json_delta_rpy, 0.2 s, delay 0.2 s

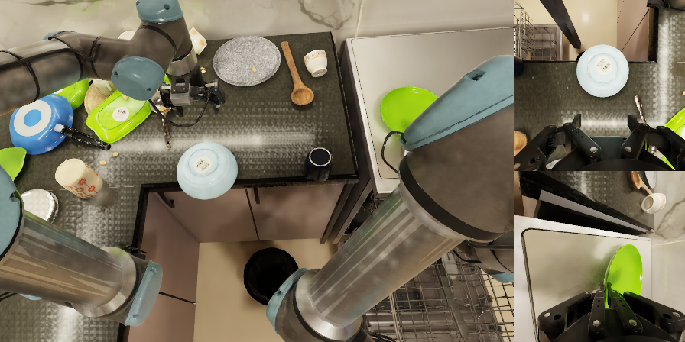R 605 -360 27, 66 17 -73, 71 19 68, 7. L 458 205 126, 0 0 -100, -34 94 0, 88. Camera 38 -145 794, 40 20 -89, 32 -95 -7

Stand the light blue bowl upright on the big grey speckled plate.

{"right": {"position": {"x": 3.7, "y": 1.3, "z": 4.4}, "rotation": {"roll": -0.1, "pitch": 0.2, "yaw": 0.0}, "grip": 0.34}}
